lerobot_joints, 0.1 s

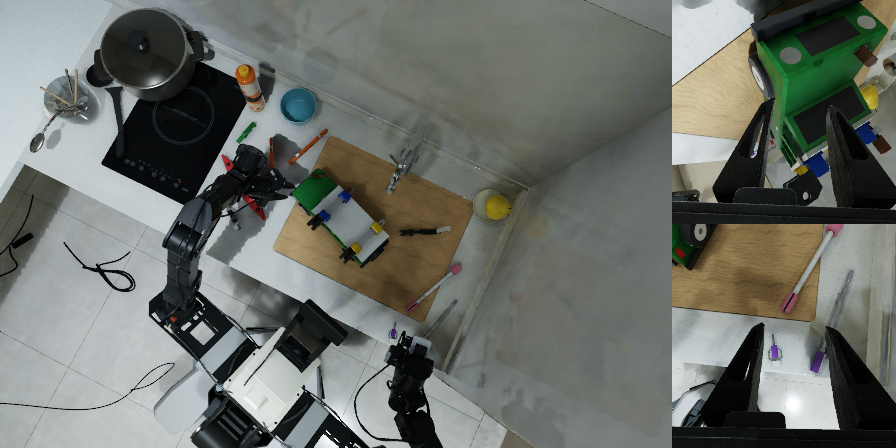R joints 50 59 -40 -1 -34 2, 297 -202 201, 67 25 -70, 34 -94 -1, 41. L joints 14 85 -55 3 -41 -79, 384 308 104, 45 -49 -75, 84 -5 54, 35. Camera 237 8 1458, 12 10 -99, 65 -76 1
{"right_j1.pos": 50.0, "right_j2.pos": 58.7, "right_j3.pos": -39.6, "right_j4.pos": -1.0, "right_j5.pos": -34.1, "right_j6.pos": 1.5, "right_grip.pos": 44, "left_j1.pos": 14.0, "left_j2.pos": 85.0, "left_j3.pos": -54.9, "left_j4.pos": 3.1, "left_j5.pos": -40.9, "left_j6.pos": -78.5, "left_grip.pos": 37}

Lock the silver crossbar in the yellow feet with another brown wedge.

{"right_j1.pos": 50.0, "right_j2.pos": 58.7, "right_j3.pos": -39.6, "right_j4.pos": -1.0, "right_j5.pos": -34.1, "right_j6.pos": 1.5, "right_grip.pos": 45, "left_j1.pos": 14.3, "left_j2.pos": 85.9, "left_j3.pos": -57.5, "left_j4.pos": 5.1, "left_j5.pos": -40.5, "left_j6.pos": -84.4, "left_grip.pos": 37}
